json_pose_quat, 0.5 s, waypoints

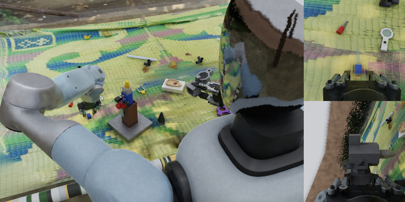R 479 -140 226, 83 53 -15, 2 -29 -96, 43. L 685 243 22, 39 9 -92, 15 -99 -3, 34. Camera -243 272 883, 71 -24 -66, -32 -95 0
{"right": {"position": [0.479, -0.140, 0.226], "rotation": [0.530, -0.704, 0.277, -0.383], "gripper": 0.043}, "left": {"position": [0.685, 0.243, 0.022], "rotation": [0.030, -0.977, -0.068, -0.201], "gripper": 0.034}}

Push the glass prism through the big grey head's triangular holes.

{"right": {"position": [0.480, -0.140, 0.226], "gripper": 0.000}, "left": {"position": [0.687, 0.244, 0.017], "rotation": [0.031, -0.977, -0.068, -0.200], "gripper": 0.029}}
